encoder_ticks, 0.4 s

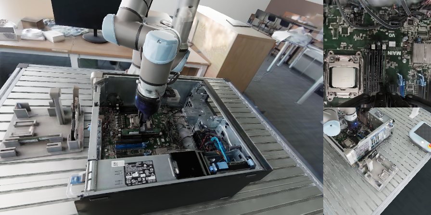R joints 63 -89 132 -133 -91 63, 411 -61 65, 0 0 -100, 100 0 0, 3. Camera 774 -177 505, -70 31 -64, 22 95 22
2765,1037,3549,533,1017,2765,3

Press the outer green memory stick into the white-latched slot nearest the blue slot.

2764,1046,3553,520,1017,2766,0
